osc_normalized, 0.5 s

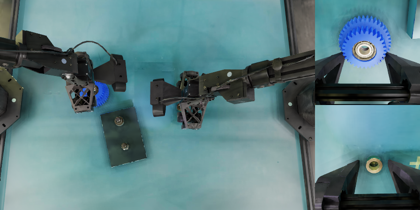R -2 -83 13, -1 17 -99, 100 2 -1, 44. L 36 187 40, 1 1 -100, -99 -13 -1, 63. Camera -173 11 805, 22 -3 -98, 1 -100 3

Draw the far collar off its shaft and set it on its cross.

[-0.040, 0.152, 0.329, -0.005, 0.002, 0.011, -0.42, -0.001, 0.063, 0.139, -0.070, -0.004, 0.004, -1.00]
